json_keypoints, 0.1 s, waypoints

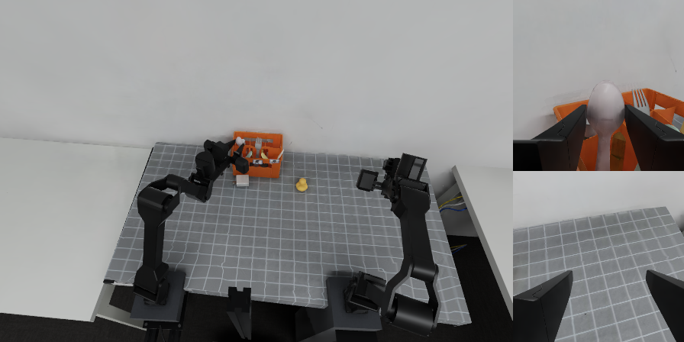R 325 -399 220, 67 -20 -71, -26 -96 2, 66. L 508 88 160, 85 -52 1, -52 -85 4, 30. Camera -162 3 959, 57 1 -82, 4 -100 2
{"right": {"points": [244.1, -375.2, 305.6, 335.9, -357.7, 219.1, 313.5, -440.3, 220.9]}, "left": {"points": [405.3, 150.5, 158.1, 494.5, 66.4, 160.6, 520.8, 109.5, 158.8]}}

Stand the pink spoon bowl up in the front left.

{"right": {"points": [243.8, -376.9, 305.9, 335.4, -357.7, 219.3, 314.0, -441.0, 221.0]}, "left": {"points": [406.1, 151.6, 147.7, 496.1, 69.3, 150.7, 519.4, 106.5, 148.9]}}
